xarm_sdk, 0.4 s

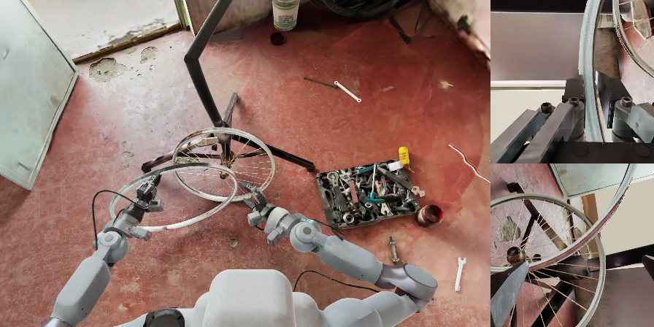R 467 63 460, 65 73 -22, 29 3 96, 98. L 503 354 552, 92 -36 -11, -12 -1 -99, 13. Camera 23 -30 1634, 43 6 -90, 2 -100 -6
right.set_servo_cartesian([466.5, 63.3, 459.6, 103.1, -11.0, 135.7])
right.set_gripper_position(822)
left.set_servo_cartesian([503.3, 354.5, 551.9, -96.5, -3.0, -111.1])
left.set_gripper_position(108)

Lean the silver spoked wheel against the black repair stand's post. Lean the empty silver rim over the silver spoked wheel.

right.set_servo_cartesian([420.7, 55.6, 459.9, 103.2, -11.5, 138.3])
right.set_gripper_position(850)
left.set_servo_cartesian([542.4, 244.5, 541.0, -97.2, -3.2, -124.3])
left.set_gripper_position(0)
